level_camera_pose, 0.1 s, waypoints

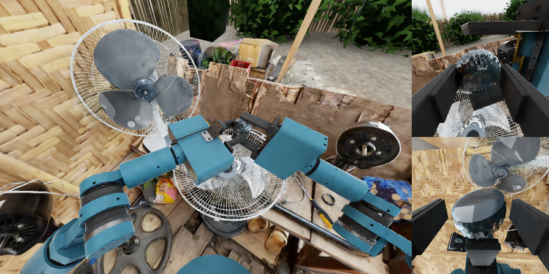R 72 260 250, -80 -17 57, -19 98 4, 67. L 60 262 244, 84 15 52, 51 13 -85, 42. Camera 727, -5 76 65, 100 7 0
R518565312420483557481598504067 L515566311584515552551513415042

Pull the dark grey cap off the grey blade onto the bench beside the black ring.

R518565312420483557481598503059 L515565311583516553552513415036
